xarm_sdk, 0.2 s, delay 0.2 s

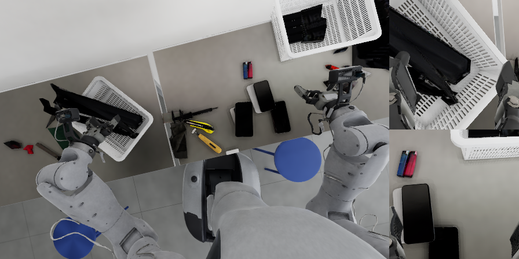R 463 -244 203, 81 12 -57, 15 -99 1, 121. L 343 526 186, 70 -8 -71, 15 -96 25, 87. Camera 295 163 768, 1 4 -100, -1 -100 -4
right.set_servo_cartesian([462.7, -243.9, 202.6, 179.3, -55.3, 9.3])
right.set_gripper_position(850)
left.set_servo_cartesian([342.6, 525.8, 186.3, 160.8, -41.1, 21.5])
left.set_gripper_position(613)

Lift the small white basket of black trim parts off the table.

left.set_servo_cartesian([290.7, 559.2, 178.1, 157.6, -34.3, 35.9])
left.set_gripper_position(481)
